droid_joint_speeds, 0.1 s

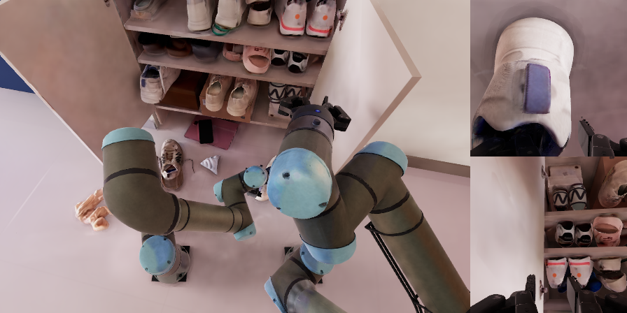R joints 132 -128 96 -108 -146 36, 245 -169 685, 87 -32 -37, 35 94 0, 35. L joints -342 -82 134 -162 -67 -46, 371 -112 82, 47 -17 -86, 37 93 2, 45. Camera -139 7 1063, 53 0 -85, 1 -100 0

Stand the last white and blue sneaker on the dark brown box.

[0.00, 0.00, 0.00, 0.00, 0.00, 0.00, 0.61, -0.01, 0.05, 0.00, -0.04, 0.00, -0.01, 0.48]
